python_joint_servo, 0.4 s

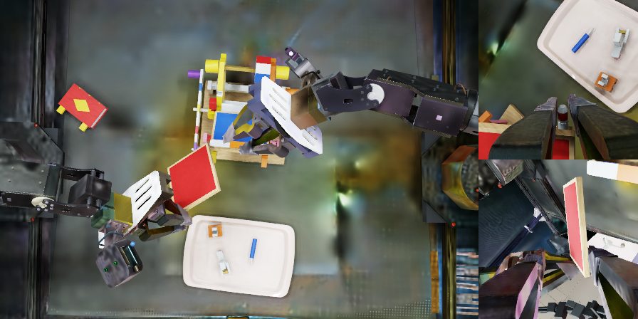R joints -20 -6 23 54 36 55, 46 6 237, -24 77 -59, -42 -63 -65, 31. L joints -5 -20 41 -33 25 79, -81 90 202, -31 -68 -66, -57 69 -45, 7. Camera -6 -4 846, 4 1 -100, 1 -100 -1
right.servo_j([-0.344, -0.106, 0.401, 0.941, 0.622, 0.962])
right.gripper.move(0.031)
left.servo_j([-0.093, -0.352, 0.714, -0.575, 0.436, 1.379])
left.gripper.move(0.007)

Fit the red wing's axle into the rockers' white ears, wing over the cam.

right.servo_j([-0.340, -0.113, 0.401, 0.948, 0.622, 0.951])
left.servo_j([-0.039, -0.371, 0.677, -0.619, 0.396, 1.274])
left.gripper.move(0.000)
